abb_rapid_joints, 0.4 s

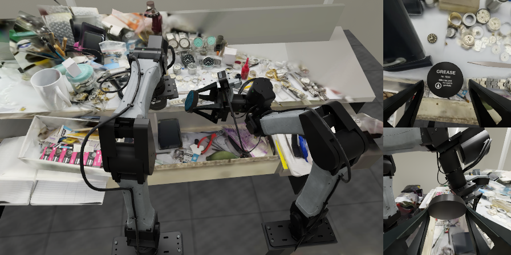R joints 20 98 50 64 -66 15, 324 54 270, 5 99 11, 100 -5 -2, 68. L joints -10 102 102 -67 -7 -17, 409 178 212, 40 5 -91, 14 -99 1, 83. Camera -221 122 812, 63 -6 -77, -9 -100 0
T_ROB_R: MoveAbsJ [20.4,98.2,49.9,64.1,-66.0,15.3], vmax, fine, tool0;
T_ROB_R: g_MoveTo 67.5;
T_ROB_L: MoveAbsJ [-10.0,101.5,102.0,-67.5,-7.0,-17.1], vmax, fine, tool0;
T_ROB_L: g_MoveTo 83.0;

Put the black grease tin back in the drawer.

T_ROB_R: g_MoveTo 26.8;
T_ROB_L: MoveAbsJ [-3.3,90.1,97.2,-69.1,14.2,-7.3], vmax, fine, tool0;
T_ROB_L: g_MoveTo 88.2;
